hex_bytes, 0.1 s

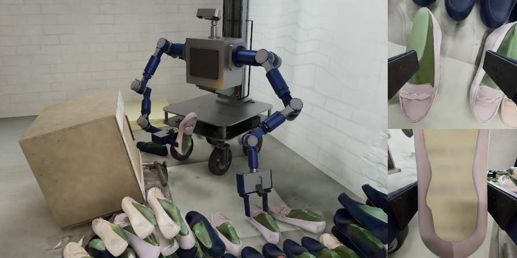R -64 701 1706, 69 1 -73, -73 1 -69, 70. L 269 832 1254, 8 95 -29, -88 -7 -47, 86. Camera 960, 0 34 94, 100 0 0

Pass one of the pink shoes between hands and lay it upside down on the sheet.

800800800800800800A7C86B77E82A7EE8608A1000
